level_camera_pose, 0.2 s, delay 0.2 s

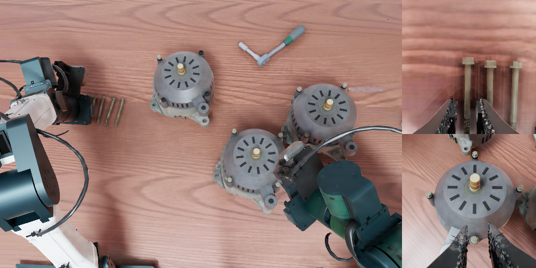R 99 723 188, -48 65 59, 78 0 63, 18. L -345 905 412, 5 91 41, 99 -1 -12, 14. Camera 921, -6 93 35, 100 7 0
R525681297452565559578500563018 L414726353505591541599499488014

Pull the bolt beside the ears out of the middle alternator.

L414716353506591540599499487015
